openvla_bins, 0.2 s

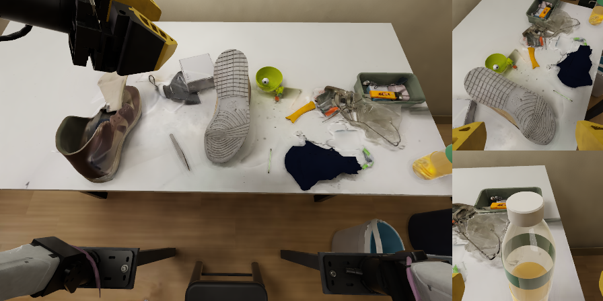R 509 40 387, 2 -76 65, 100 2 -1, 87. L -80 -144 256, 75 -7 66, 41 84 -37, 59. Camera 542, -1 -39 -92

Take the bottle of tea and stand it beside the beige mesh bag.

done
